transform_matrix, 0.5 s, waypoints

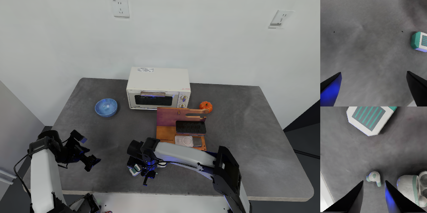R 167 69 54, 0 0 -100, 97 -23 0, 24. L 199 325 136, 36 -40 -84, -57 -81 14, 77. Camera -70 46 812, 64 -1 -77, 2 -100 3
right matrix: 0.230 0.973 0.002 0.167 0.973 -0.230 0.003 0.069 0.004 0.001 -1.000 0.054; gripper: 0.024
left matrix: 0.737 -0.573 0.358 0.199 -0.434 -0.807 -0.399 0.325 0.518 0.139 -0.844 0.136; gripper: 0.077

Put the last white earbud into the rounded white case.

right matrix: 0.158 0.988 0.001 0.166 0.988 -0.158 -0.004 0.066 -0.004 0.002 -1.000 0.013; gripper: 0.034
left gripper: 0.079
